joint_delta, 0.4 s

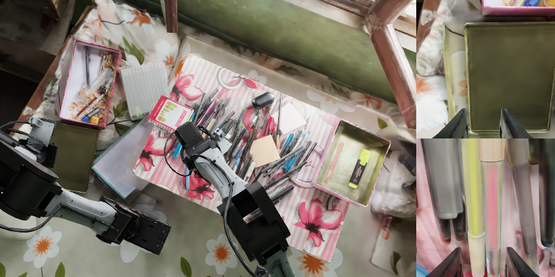R joints 56 135 87 -42 0 69, 230 113 14, -1 0 -100, -22 -98 1, 36. L joints 81 115 46 0 12 67, 94 578 20, 26 30 -92, 24 -94 -24, 27. Camera 111 49 1126, 18 8 -98, 40 -92 0

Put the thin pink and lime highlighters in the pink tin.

R500500498500500500496 L500500500500500500501
